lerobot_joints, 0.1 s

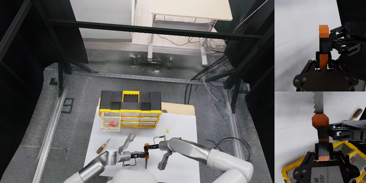R joints 84 52 -117 -112 -44 -27 17, 315 -52 132, 2 60 -80, -24 78 58, 21. L joints 2 35 42 -116 -85 36 17, 282 -46 113, 28 -80 -54, -26 -60 76, 16. Camera 56 15 1346, 48 3 -87, 10 -99 2
{"right_j1.pos": 84.2, "right_j2.pos": 52.1, "right_j3.pos": -116.6, "right_j4.pos": -111.6, "right_j5.pos": -43.8, "right_j6.pos": -26.5, "right_j7.pos": 16.7, "right_grip.pos": 30, "left_j1.pos": 2.3, "left_j2.pos": 34.7, "left_j3.pos": 42.1, "left_j4.pos": -115.5, "left_j5.pos": -85.3, "left_j6.pos": 35.8, "left_j7.pos": 17.0, "left_grip.pos": 23}

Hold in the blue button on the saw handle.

{"right_j1.pos": 84.1, "right_j2.pos": 52.2, "right_j3.pos": -116.7, "right_j4.pos": -111.5, "right_j5.pos": -44.0, "right_j6.pos": -26.5, "right_j7.pos": 16.6, "right_grip.pos": 46, "left_j1.pos": 2.3, "left_j2.pos": 34.7, "left_j3.pos": 42.1, "left_j4.pos": -115.6, "left_j5.pos": -85.4, "left_j6.pos": 35.8, "left_j7.pos": 17.1, "left_grip.pos": 0}
